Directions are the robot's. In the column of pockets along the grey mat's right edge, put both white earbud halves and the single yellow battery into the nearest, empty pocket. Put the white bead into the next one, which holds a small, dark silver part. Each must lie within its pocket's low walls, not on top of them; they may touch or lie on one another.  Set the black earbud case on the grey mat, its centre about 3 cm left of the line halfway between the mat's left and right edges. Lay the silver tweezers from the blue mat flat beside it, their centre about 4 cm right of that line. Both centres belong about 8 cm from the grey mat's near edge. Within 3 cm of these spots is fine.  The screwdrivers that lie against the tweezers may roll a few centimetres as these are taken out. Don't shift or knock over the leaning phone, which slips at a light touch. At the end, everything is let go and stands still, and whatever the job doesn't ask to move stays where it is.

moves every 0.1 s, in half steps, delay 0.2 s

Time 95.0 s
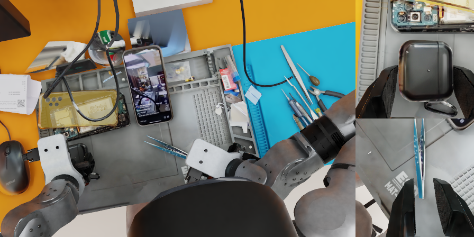C581 R506665256445579526542499591019e567612269 L445673260489587548597499524053e432616200

L502500500500500500490
hold
hold
hold
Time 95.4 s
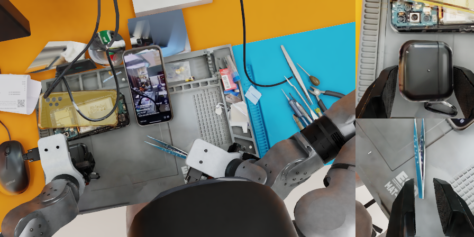C581 R506665256445579526542499591019e567612269 L445673260489587548597499524053e432616200

hold
L500490500
L500482500
L508476499500502500490
L518476501500506500490
L520482499500506500490
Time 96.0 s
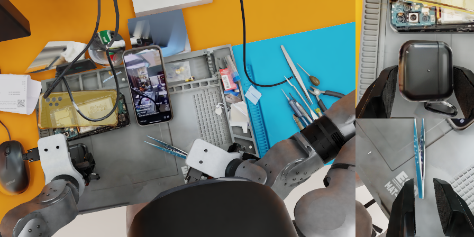C581 R506665256445579526542499591019e567612269 L446672260489587547597499524053e432615200

L522490500500508500490
L526494500502508500490
L531498497500510500490
L533500495500510500490
